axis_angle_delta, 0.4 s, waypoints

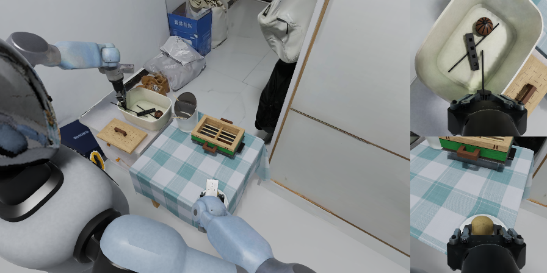R 389 -169 25, 53 24 -82, 41 -91 0, 47. L 546 439 84, -7 -6 -100, -79 -61 9, 4. Camera -26 -387 1001, 53 33 -78, 52 -86 0

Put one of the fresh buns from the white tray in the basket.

right position: 0.1 -0.2 0.0; gripper: 4.0
left position: 0.1 0.0 0.0; rotation: 0.83 -0.55 0.08 0.2; gripper: 0.0
